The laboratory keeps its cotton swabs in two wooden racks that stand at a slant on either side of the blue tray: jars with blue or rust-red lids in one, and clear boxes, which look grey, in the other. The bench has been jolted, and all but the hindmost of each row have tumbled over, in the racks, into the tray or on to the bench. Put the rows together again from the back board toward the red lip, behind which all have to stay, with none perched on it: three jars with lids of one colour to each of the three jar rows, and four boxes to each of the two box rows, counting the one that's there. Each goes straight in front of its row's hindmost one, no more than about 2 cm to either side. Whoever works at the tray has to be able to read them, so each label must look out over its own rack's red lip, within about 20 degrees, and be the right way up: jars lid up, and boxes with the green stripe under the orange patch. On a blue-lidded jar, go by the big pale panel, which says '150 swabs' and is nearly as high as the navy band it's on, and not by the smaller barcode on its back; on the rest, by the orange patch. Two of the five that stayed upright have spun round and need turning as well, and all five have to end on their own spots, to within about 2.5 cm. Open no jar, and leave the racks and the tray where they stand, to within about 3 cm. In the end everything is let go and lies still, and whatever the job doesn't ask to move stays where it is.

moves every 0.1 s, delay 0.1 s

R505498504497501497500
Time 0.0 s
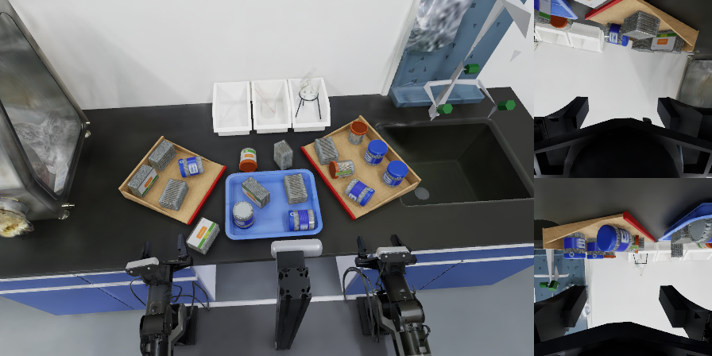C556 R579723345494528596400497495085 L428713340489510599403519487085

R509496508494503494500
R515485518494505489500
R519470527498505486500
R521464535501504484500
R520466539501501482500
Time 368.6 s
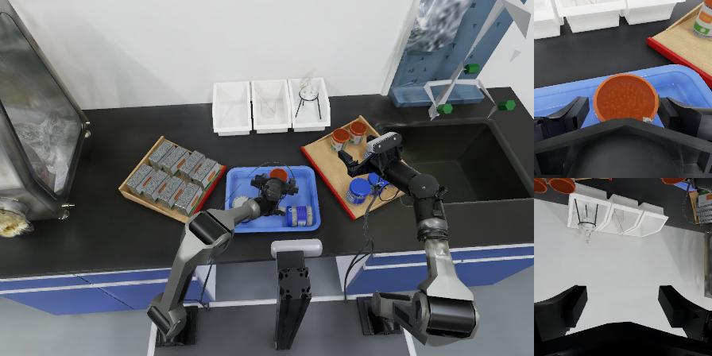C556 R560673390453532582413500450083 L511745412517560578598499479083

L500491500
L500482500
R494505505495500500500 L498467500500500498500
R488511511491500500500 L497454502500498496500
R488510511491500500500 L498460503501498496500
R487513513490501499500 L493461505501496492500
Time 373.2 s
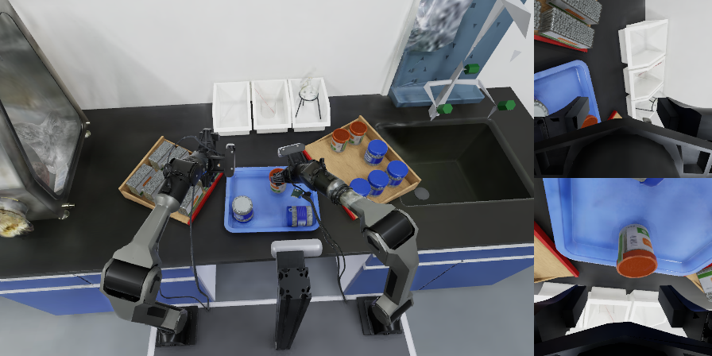C556 R518726404478579558406497467083 L463691400518564575505424564083

L503488515507498491500
L504489516507498492500
L504488516508498493500
L504488516508498494500
L504488516508498494500
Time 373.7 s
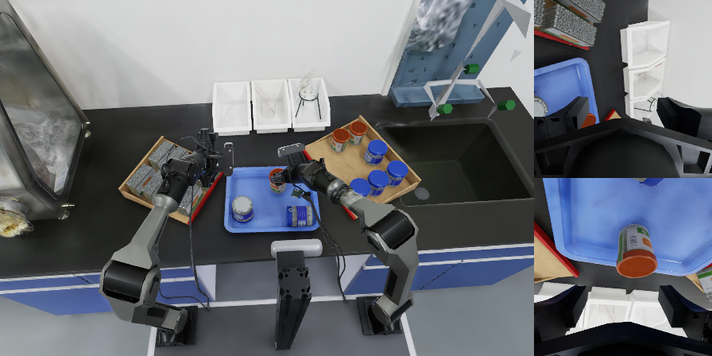C556 R518726404478579558406497467083 L463691400519564574502424565083

L504488515508499494500
L503490514507499495500
L503492511506500497500
L502494508505500499500
L501495504503500500500
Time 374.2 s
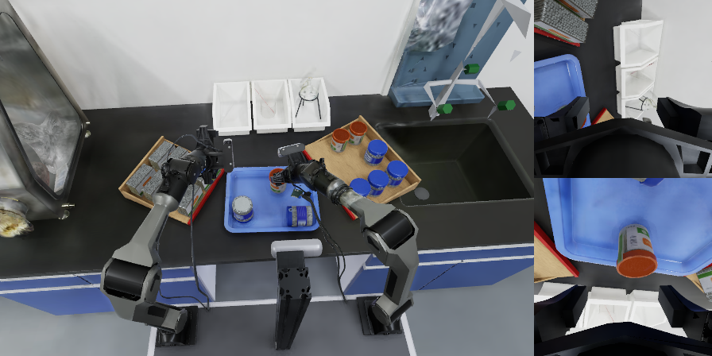C556 R518726404478579558406497467084 L463689403521559578497421561083

L501497502
L500498501
L500498501
hold
hold
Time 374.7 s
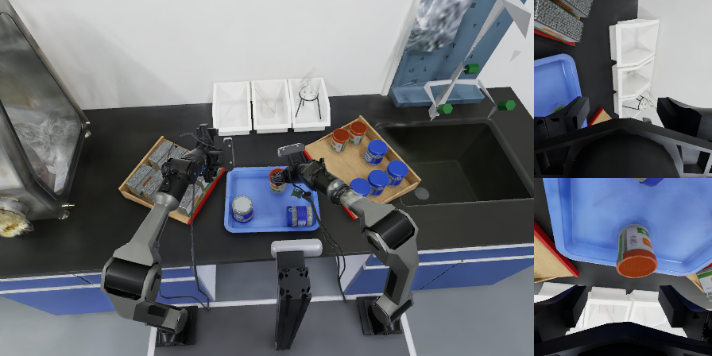C556 R518726404478579558406497467084 L464688404521558579497420560083

hold
hold
R495508500
R489516499499500498500
R485522499
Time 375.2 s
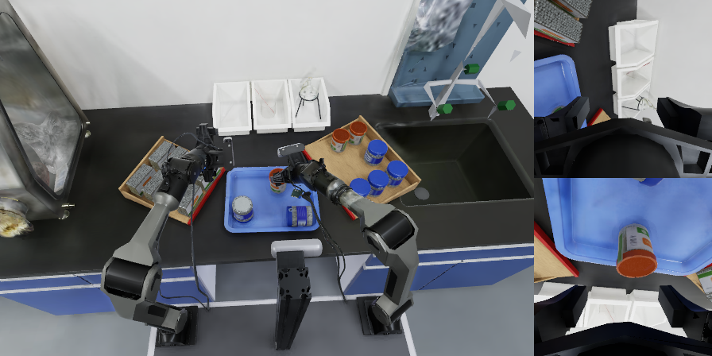C556 R518726404478579558405498468084 L463688404521558579497420560083

R484525500499500497500
R486521501
R489516501
R494509501
R497505501
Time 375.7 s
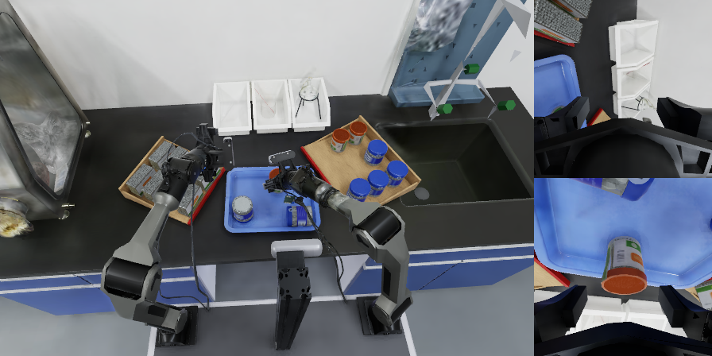C556 R512734403481580557405500468084 L463688404521558579497420560083

R498510507
R496516512
R496521515
R498521516
R500518515
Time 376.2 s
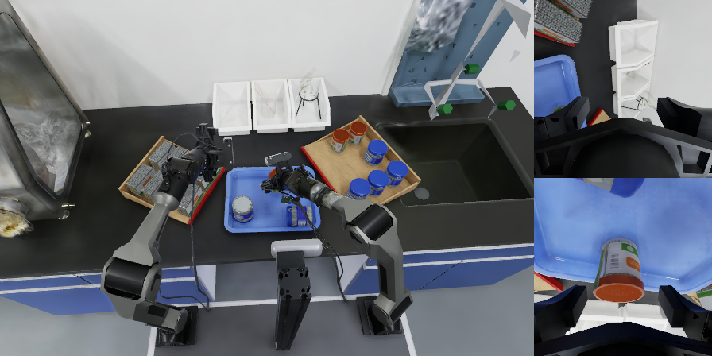C556 R510740407480580557406500467084 L463688404521558579497420560083

R500514514
R501510512
R501508510
R502504507
R503501505
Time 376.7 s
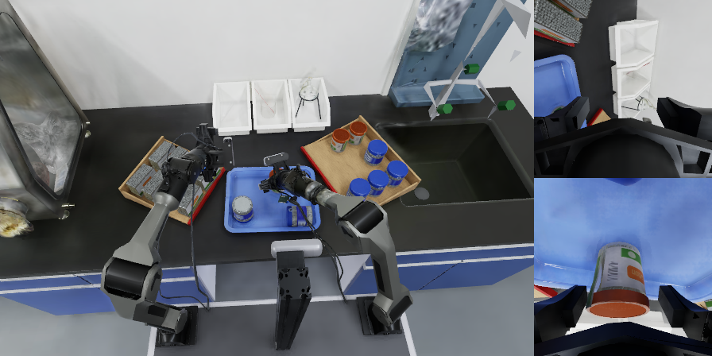C556 R509745410480580557406500467084 L463688404521558579497420560083

R503499503
R504499503
R504499503
R504499503
R503500502500500500466
R502500501500500500466
R500500501500500499480
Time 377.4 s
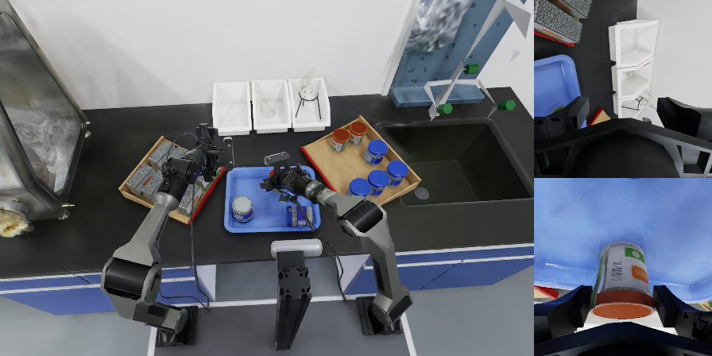C556 R509745411481580557405500468068 L463688404521558579497420560083

R500500500500500500483
R500500500500499500483
R500500499500499499483
hold
hold
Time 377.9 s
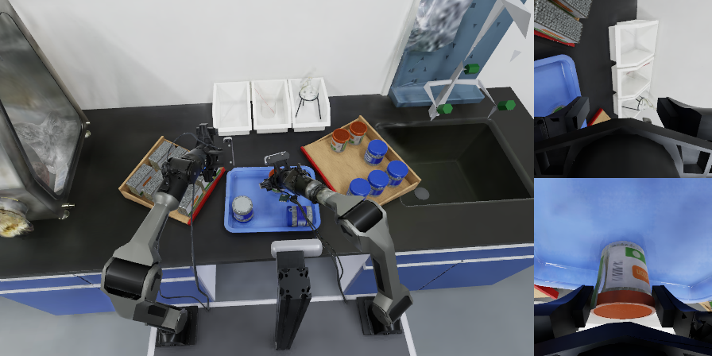C556 R509745411481580557405500467067 L463688404521558579497420560083

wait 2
R500491499
R500481499
R510472507499504500490
R518464515499509500490
R528469523499513500490
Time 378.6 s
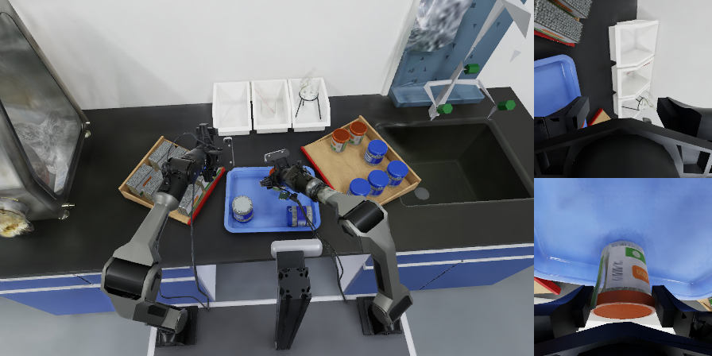C556 R511740413483581557405502469067 L463688404521558579497420560083

R534477526498515499490
R536485527498515499490
R525494517498511499490
R525497516498511499490
R528495518498513500490
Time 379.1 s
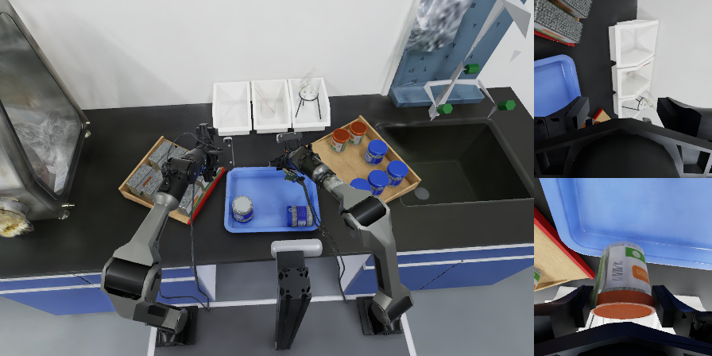C556 R522734423494582557401503485067 L463688404521558579497420560083

R535492524499515499490
R530493518499513499490
R531492518500513500490
R533491519500514500490
R538489523501516499490
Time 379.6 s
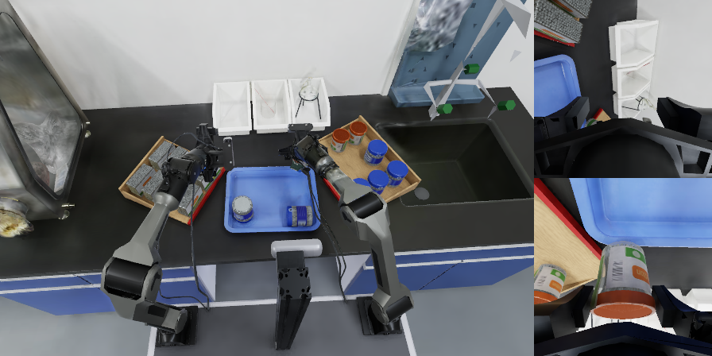C556 R532732431503583556400503500067 L463688404521558579497420560083

R532490517501513499490
R530490516501512499490
R528490516502511500490
R528490515503511500490
R526490513503510500490
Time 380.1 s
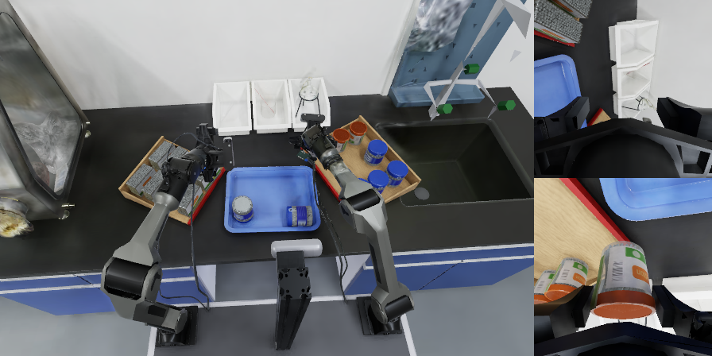C556 R542731440511582555401503516067 L463688404521558579497420560083

R522490511503509500490
R516490507502506499490
R513492505502505499490
R512493505503505499490
R512494505503505499490
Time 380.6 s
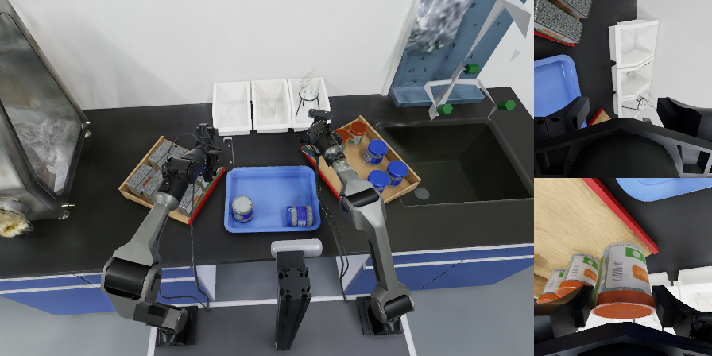C556 R548731444515582555403502524067 L463688404521558579497420560083

R513494506503505499490
R512493507504505499490
R512493507504505500490
R511492506504504500490
R508490505504503499490
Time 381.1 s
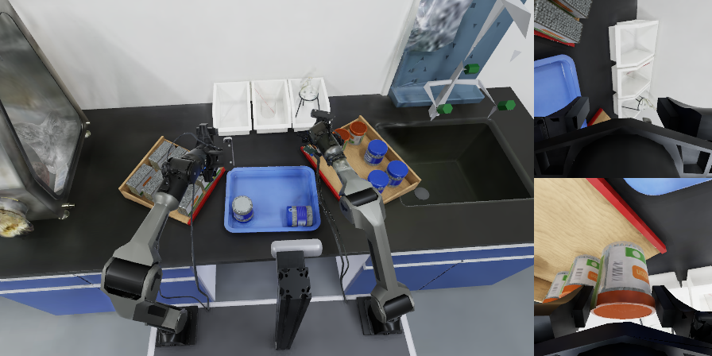C556 R551734446517582555404501529067 L463688404521558579497420560084

R506488504504502499490
R505487503504501499490
R504487503503501499490
R504487502503501499490
R504488501503501499490
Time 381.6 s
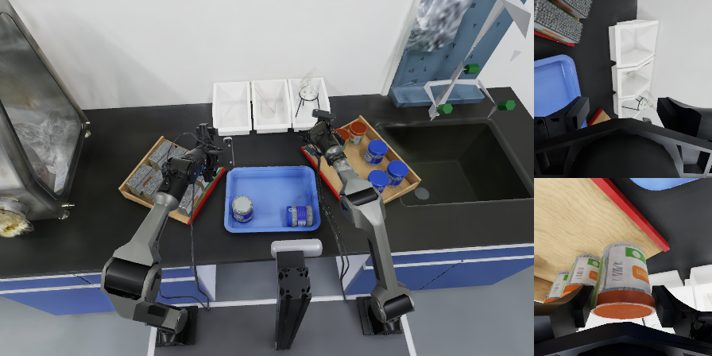C556 R551734447518581556404501529067 L463688404521558579497420560084

R504492500
R502494500
R501498500
hold
hold
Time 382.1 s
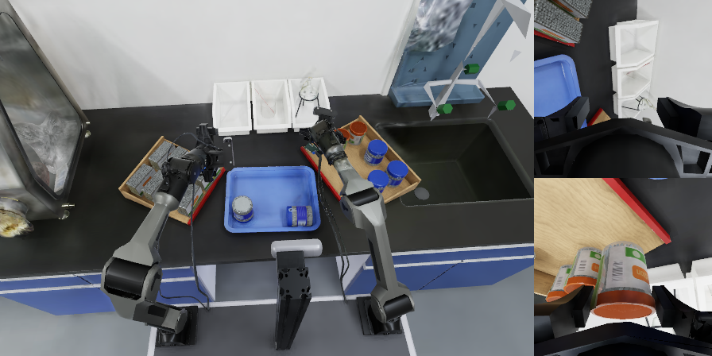C556 R552731447519580557405501530067 L463688404521558579497420560084

R502509500 L507501495500503503500
R504517501 L514502490500506507500
R504523502 L522507483500509513500
R503524503501500501490 L526511478499511516500
R502520504 L524519473498511519500
R502517504 L520526470497510520500
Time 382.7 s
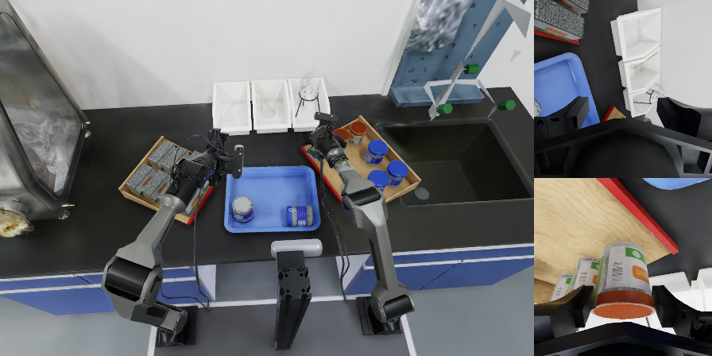C556 R554738447519580557405500530067 L470691400520562576514421560084

R502511503 L512520478497507514500
R502512502 L507522478497507515500
R502514501 L507526475497508518500
R501514500 L505522479498506515500
R500512500 L502523478499506517500
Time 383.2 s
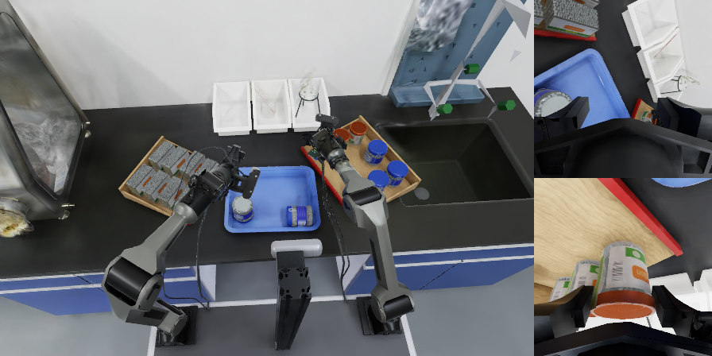C556 R555741448518579559405499530067 L478701390515570570539431561084

R500509500 L501525476499507519500
R499508500 L501529473499509523500
R499507500 L499530473500510525500
R499507500499500500514 L497527475501510526500
R499506500499500500514 L495525477503510526500
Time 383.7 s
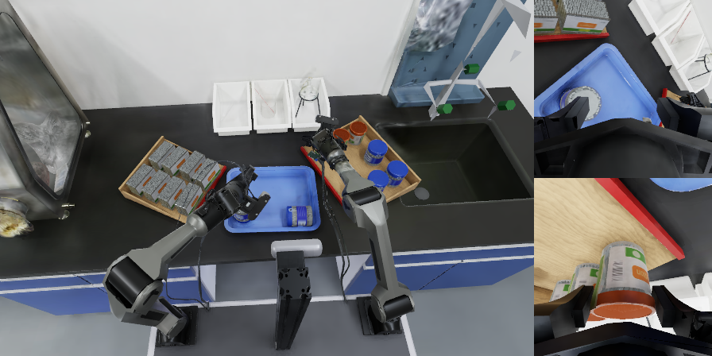C556 R555742448518579558405500531070 L482711381507573568563444554084

R499503500500500500510 L494523479504510527500
R500502500 L492522481505510527500
R498495494 L491521483506510528500
R496489488 L490523484506509528500
R494477482 L489524485507509529500
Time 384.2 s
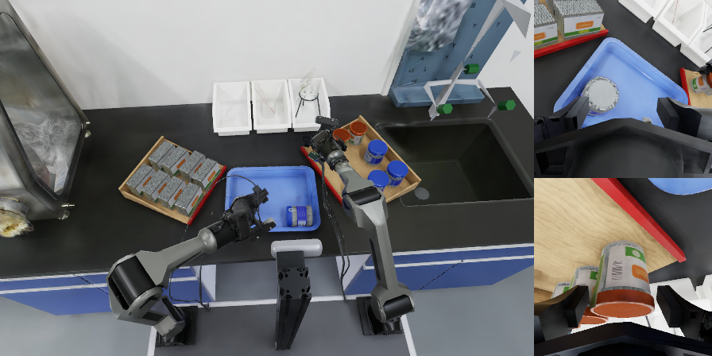C556 R555743447519579558405500531079 L486719372501570571584461538084

R491465479500499501500 L487525487507509530500
R493458479501497502505 L484522490507508528500
R494458478500495503505 L483520493507507526500
R496464480500494503500 L482516495507505523500
R498466481499491503500 L481513497508503522500
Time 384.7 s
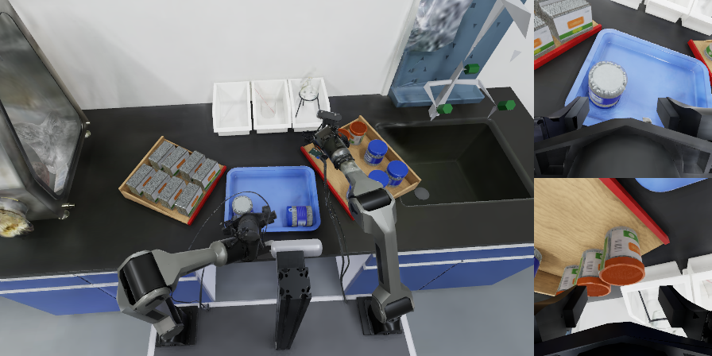C556 R553725441513578562404495527083 L488729366498568573596480521084

R501466481500489504500 L481510499508502521500
R502465481500488504500 L480509500508502520500
R502465478501486505500 L479504502507500517500
R500467476502484505500 L479499504507498515500
R498473478502485505500 L479496505507497513500
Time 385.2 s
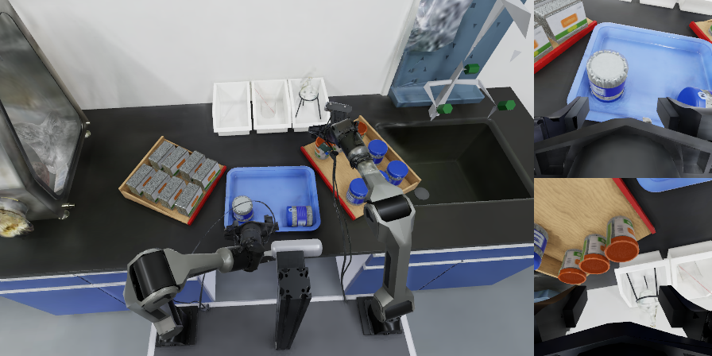C556 R555709432500577563401490511083 L488733364496567574598489515084

R496474477503484505500 L478495506507497512500
R495475474504482505500 L478494506507497512500
R494480478504484505500 L478495506507496512500
R493478479506485506500 L480495505506496510500
R492477478508484506500 L484495504505496508500
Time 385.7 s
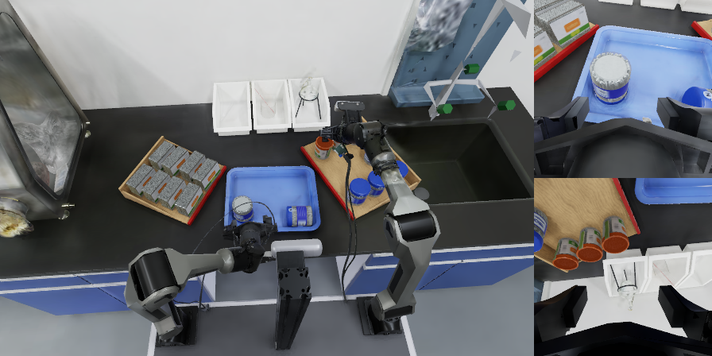C556 R557697421483574565401487489083 L486733364492564576599495514084

R492481483507487506500 L487495503504497506500
R491477484510487506500 L491496502502497504500
R492474484512488506500 L495498501
R493479488510490506500 L498499501
R493475489512490506500
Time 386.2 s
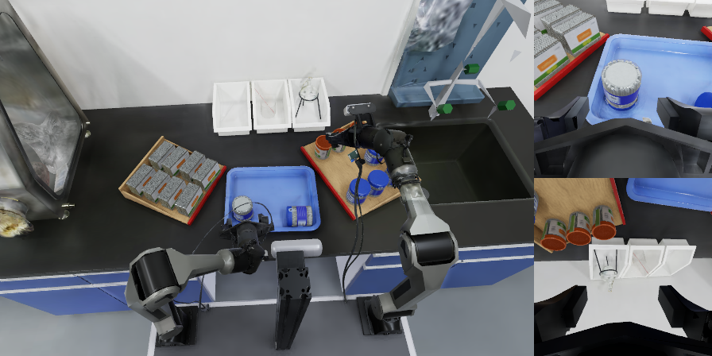C556 R557684411469564571406488469083 L483732365487561578599500517084

R493473488513490506500
R493479492511492506500
R494477489513493506500
R496477485515493506500
R496483490511494506500
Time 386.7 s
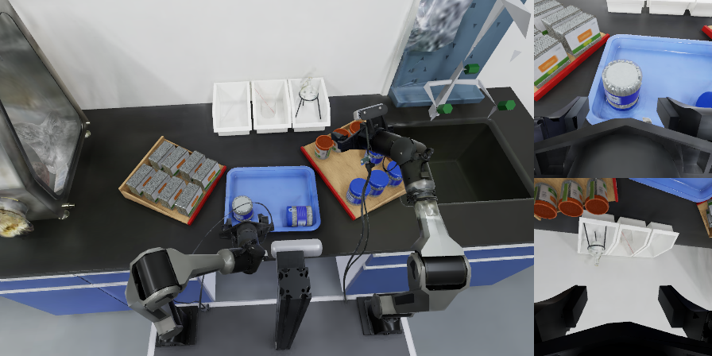C556 R558674404461551576410494458083 L483732365487562578599500517084

R497491489510495506500
R498501488508496507500
R499506487508497506500
R498505493506498507500
R498507498503499508500
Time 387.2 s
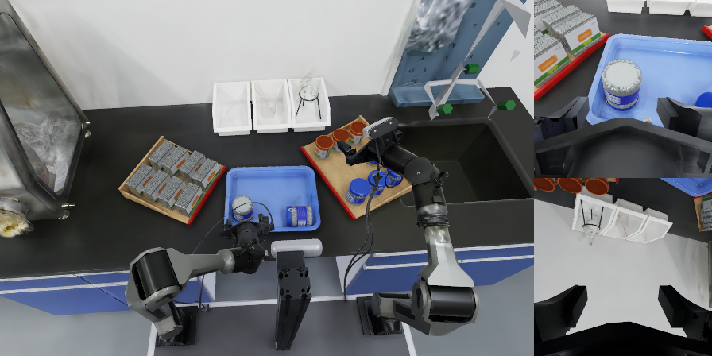C556 R559668394456538581413505451083 L483732365487562578599500517084

R498511502500499509500
R497514503498499509500
R497514505498499509500
R497513505498500509500
R497512505498500509500
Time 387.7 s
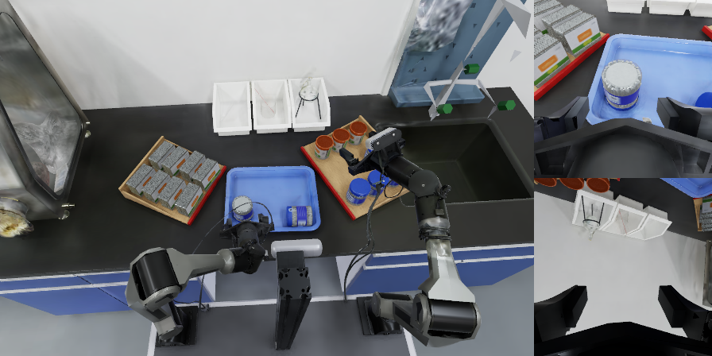C556 R560670389455534583414509450083 L483732365487562578599500517084

R497513505497500509500
R497512507497500510500
R497511509497499510500
R496509511496499510500
R496508512496499510500
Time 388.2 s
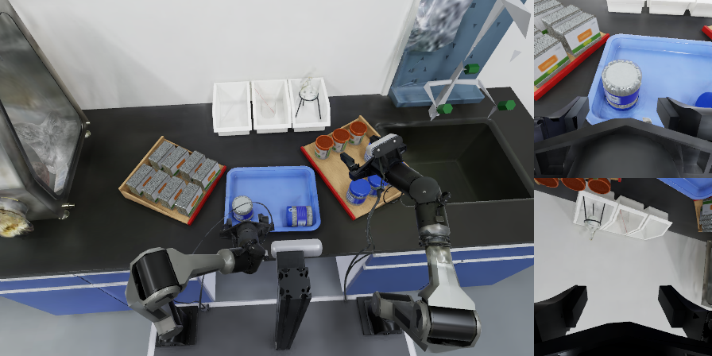C556 R561671387456533584414510450083 L483732365487562578599500517084

R495509511495499511500
R495509511495499510500
R495508510496499509500
R495506507497499507500
R496502503499499505500
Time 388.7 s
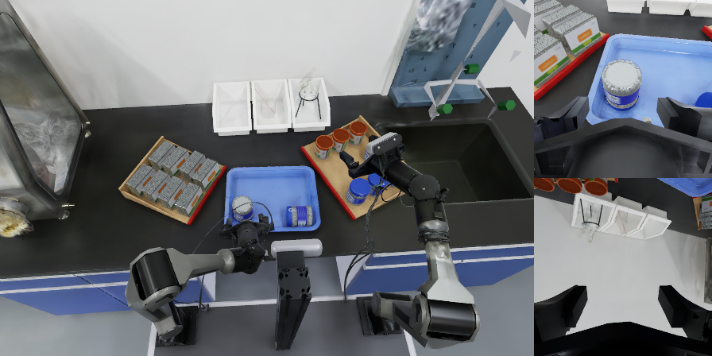C556 R561673390454533583413504450083 L483732365487562578599500517084

R497500501499499503500
R498499500
hold
hold
hold
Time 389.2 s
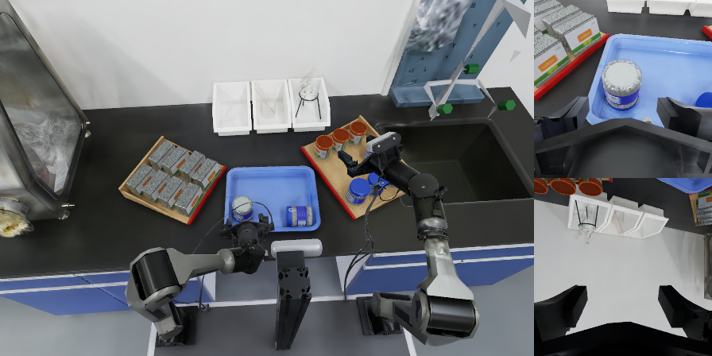C556 R560674390453533582414501450083 L483732365487562578599500517084

hold
hold
hold
hold
hold
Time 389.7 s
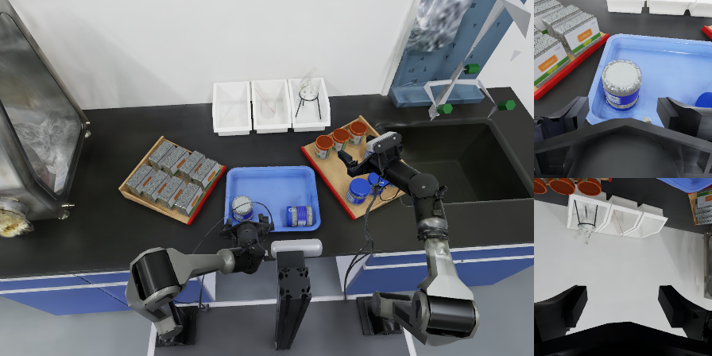C556 R560673390453532582414500450083 L483732365487562578599500517084

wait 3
L499506507
L498511514
L498516522
L500517526501502498500
L501516526502502498500
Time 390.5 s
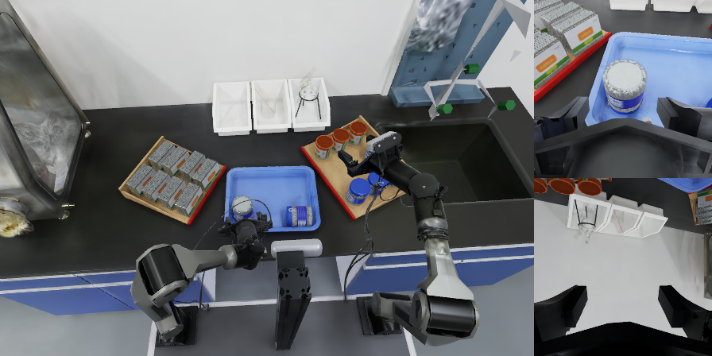C556 R560673390453533582414501450083 L481737370485562577598501518084

L501515524502502498500
L501513521
L501511519
L502508517
L501506515
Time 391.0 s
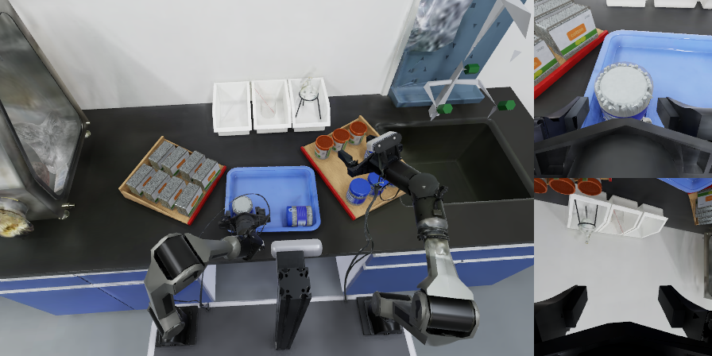C556 R560673390453533582414501450083 L480744378486562578599502516084

L501503512
L501502509
L501499506
L501497503
L501496502
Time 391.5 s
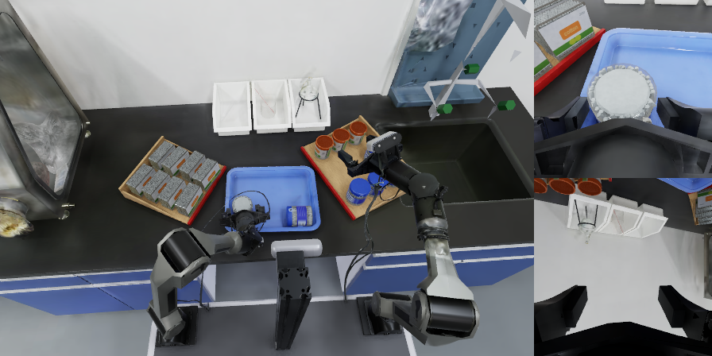C556 R560673390453533582414501450083 L480747382487562577599502516084

L501496502
L501496502
L501495502
L501496502501499498468
L501496501501499499468
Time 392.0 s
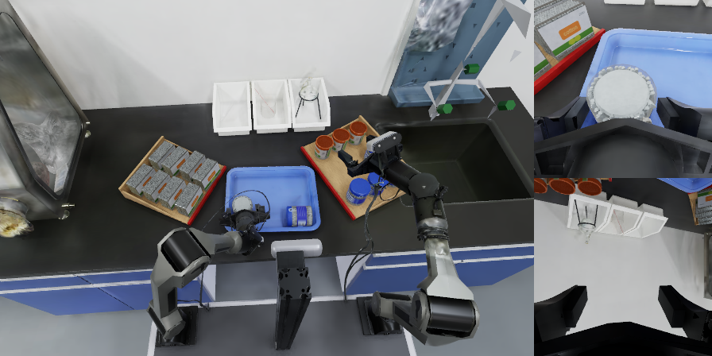C556 R560673390453533582414501450083 L480747382487562578599501516070

L500497501501500499482
L500497500500500499486
L500497500500500499485
L500497500500500500485
L500498500
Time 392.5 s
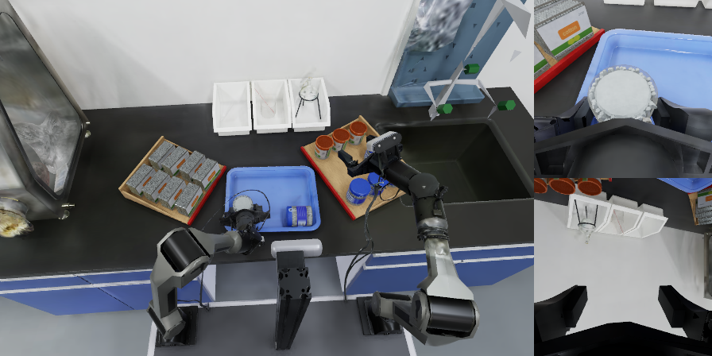C556 R560673390453533582414501450083 L481746382488562578599499516067

hold
hold
hold
L499490500
L499481500
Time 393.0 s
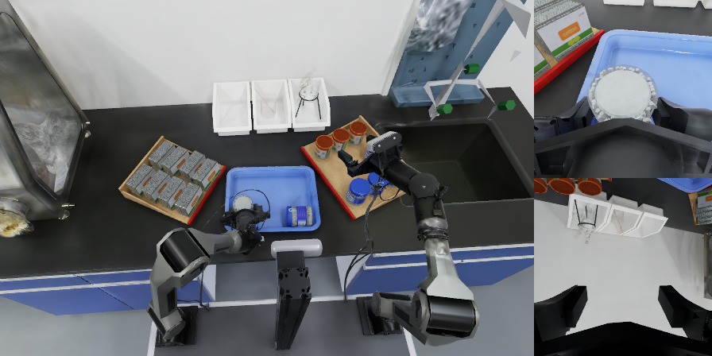C556 R560673390453533582414501450083 L480746382488562578599500516067

L501471499500500495490
L503465497500499491490
L507470496500499485490
L512477495499500481490
L512489496498502486490
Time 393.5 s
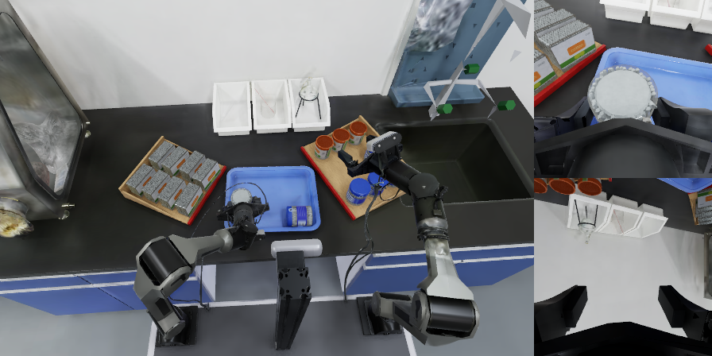C556 R560673390453533582414501450083 L481733382492561579598489518067

L509498497498502491490
L506503498498502496490
L505505498498502497490
L505505498499502498490
L505505498
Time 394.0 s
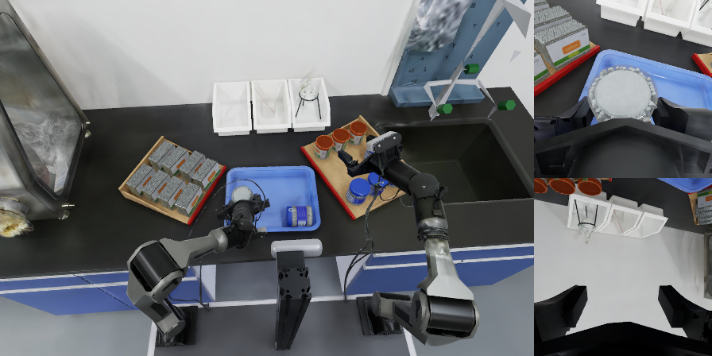C556 R560673390453533582414501450083 L483730382498562579596480518067

L504505498
L503503499
L502502500
L501502500
hold
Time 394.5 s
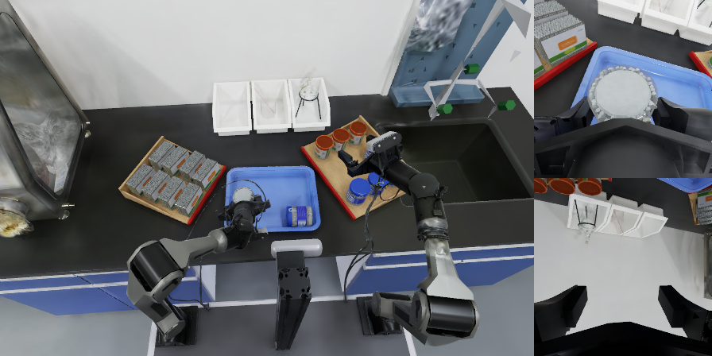C556 R560673390453533582414501450083 L484731381500562578596478517067

hold
hold
L507498502499500495490
L514495503499500490490
L523490505499500484490
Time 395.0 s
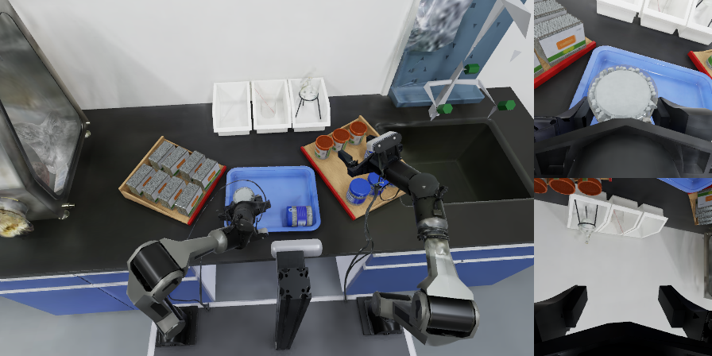C556 R560673390453533582414501450083 L485731381503563578595475517067

L529485506499500479490
L534481507498500476490
L536480507497501475490
L537479506496502474490
L538479504495502473490
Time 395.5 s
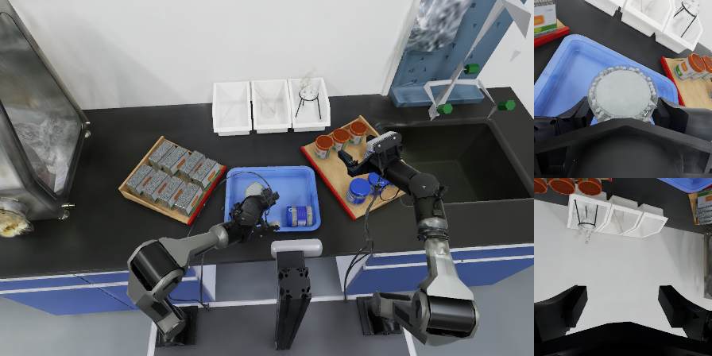C556 R560673390453533582414501450083 L497726384521561577584449518067

L539479502494502473490
L540477501493503472490
L539477500491503472490
L539476499490504472490
L538475498489504473490
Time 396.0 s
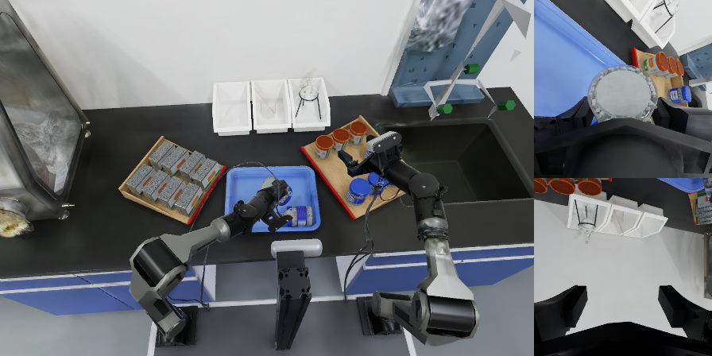C556 R560673390453533582414501450083 L511720385542557571564427521067

L538474496488504472490
L538472495487504472490
L538471494485504471490
R500504497497500504500 L537469492484505471490
R501507495494500507500 L536468491483506471490
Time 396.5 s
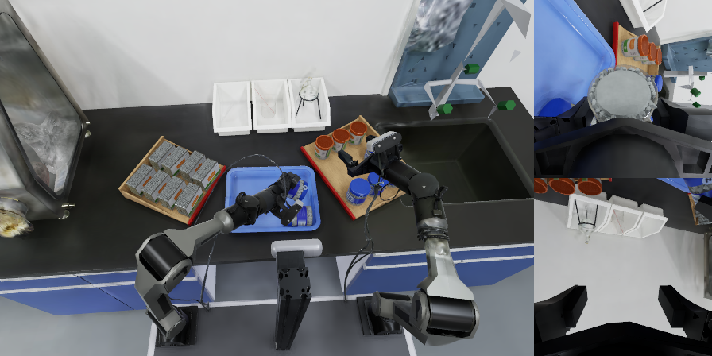C556 R560673390453533582414500450083 L521716385558553563544416531067

R500511492491500511500 L535466490483507473490
R500514489488500515500 L534465489482507473490
R499516487486500518500 L532463489481507473490
R498516485485500520500 L530461489481508474490
R497514483484500520500 L528458489481508474490
